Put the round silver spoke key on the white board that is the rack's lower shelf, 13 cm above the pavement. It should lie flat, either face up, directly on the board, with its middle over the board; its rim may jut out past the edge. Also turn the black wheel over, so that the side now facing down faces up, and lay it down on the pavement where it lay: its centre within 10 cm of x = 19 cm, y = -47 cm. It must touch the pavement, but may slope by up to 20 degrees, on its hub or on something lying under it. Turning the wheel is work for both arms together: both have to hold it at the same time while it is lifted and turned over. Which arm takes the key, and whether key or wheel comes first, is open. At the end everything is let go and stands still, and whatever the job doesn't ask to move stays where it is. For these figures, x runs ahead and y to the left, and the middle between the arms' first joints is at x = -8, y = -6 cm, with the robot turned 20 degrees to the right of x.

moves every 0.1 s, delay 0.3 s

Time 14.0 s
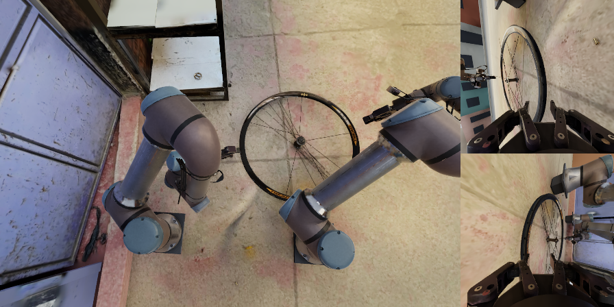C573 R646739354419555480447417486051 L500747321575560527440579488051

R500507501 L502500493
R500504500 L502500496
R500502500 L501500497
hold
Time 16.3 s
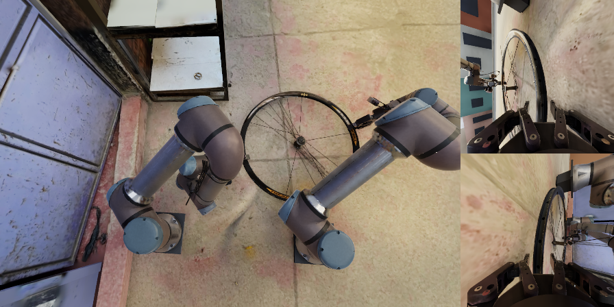C573 R636757352417550476452413486051 L511757317579557523445582485051

R500499501500500500461 L500500500500500500464
R500498500500500500476 L500499501500500500474
R500499500500500501475 L500499501501500500474
R500499500500500501475 L500499501501500500474
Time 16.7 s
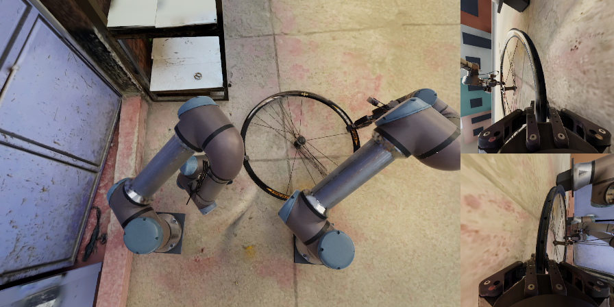C573 R636757352417550477451414486025 L512758317579557523445582484026

hold
L500498501
L500498500
L500498500
hold
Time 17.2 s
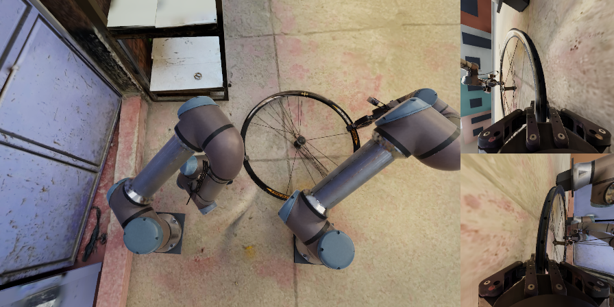C573 R636757353417550477452414486025 L512758317579557523445582484026

hold
hold
hold
hold
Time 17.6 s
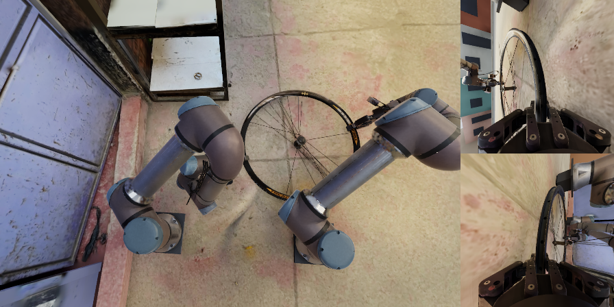C573 R636757353417550477452413486025 L511758317579557523445582484026

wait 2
R499493500 L500492500
R499485501 L500485500
R499468502503498501490 L500469502503503500490
R498452503507496502490 L499455504506505500490
R497433504515492506490 L498436508515511501490
R496419504521488509490 L496422511522516501490
R496409505528485513490 L495412513530520502490
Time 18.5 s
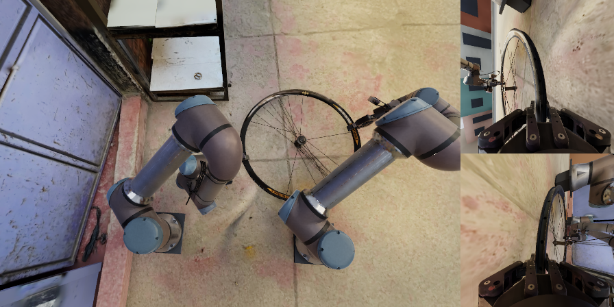C573 R636754353416550477452413486025 L512754317579557523445582486026

R495404505532483515490 L495406515535523502490
R495403505536482516490 L494406516538525502490
R495404505538482516490 L493408517540525502490
R495409505539483516490 L492412519541525502490
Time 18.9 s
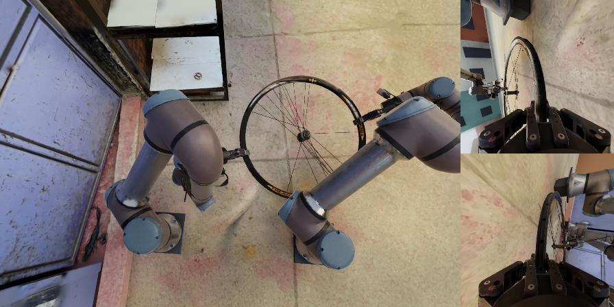C573 R636737353415548477460414468025 L511736320581553522444583506025

R496413505540484516490 L492416521541525503490
R496420505540484514490 L491423522542525504490
R496426506541485513490 L491429524542525505490
R496435506542485512490 L491438525542524505490
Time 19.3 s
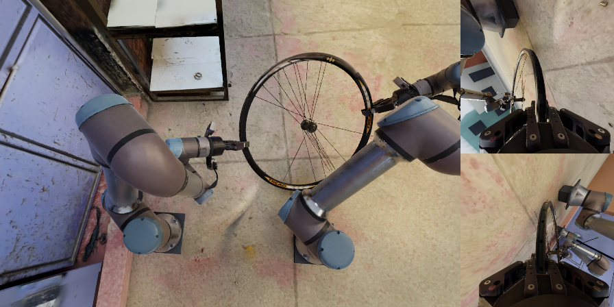C573 R634714355412542478479424439024 L510714323585547521448574544024

R497442506542486511490 L491445526542524506490
R497452506543486510490 L490455527541524507490
R497460506543486509490 L490463528541524507490
R497471506543487508490 L490474528541524507490
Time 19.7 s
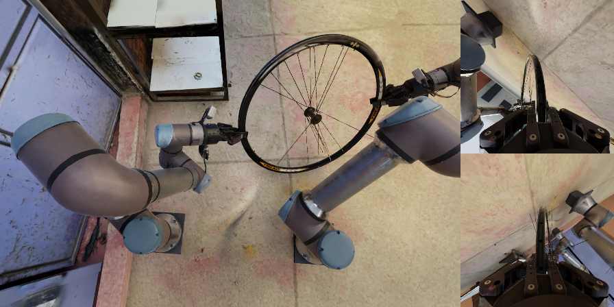C573 R633697356410539480496447415023 L509697329588543519459550576023

R497480506543487507490 L490482528541524507490
R497491505543487506490 L491493527542524507490
R497500504543487506490 L492502526542524507490
R498512502544486505490 L493515524542524507490
